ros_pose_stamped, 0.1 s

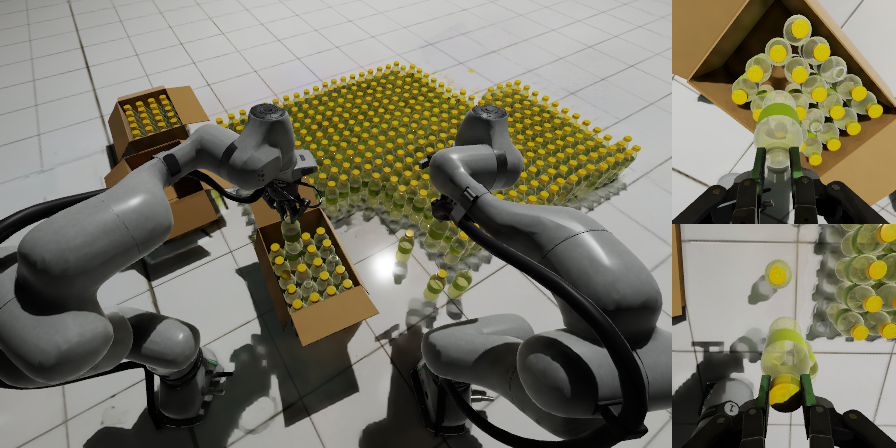R 356 -364 359, 0 1 -100, 57 -82 -1, 30. L 325 79 376, 0 0 -100, -34 -94 0, 25. Camera -236 -65 1104, 59 1 -80, 2 -100 0
right_pose: {position: {x: 0.3564, y: -0.3641, z: 0.3587}, orientation: {x: -0.954, y: -0.301, z: 0.001, w: 0.004}}
right_gripper: {position: 0.0304}
left_pose: {position: {x: 0.3247, y: 0.0789, z: 0.3757}, orientation: {x: 0.985, y: -0.172, z: 0.002, w: 0.000}}
left_gripper: {position: 0.0254}

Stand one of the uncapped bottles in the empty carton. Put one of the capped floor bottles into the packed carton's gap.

right_pose: {position: {x: 0.3550, y: -0.3337, z: 0.3863}, orientation: {x: -0.947, y: -0.322, z: 0.002, w: 0.001}}
right_gripper: {position: 0.0004}
left_pose: {position: {x: 0.3423, y: 0.1110, z: 0.4069}, orientation: {x: 0.985, y: -0.173, z: 0.003, w: -0.001}}
left_gripper: {position: 0.0003}
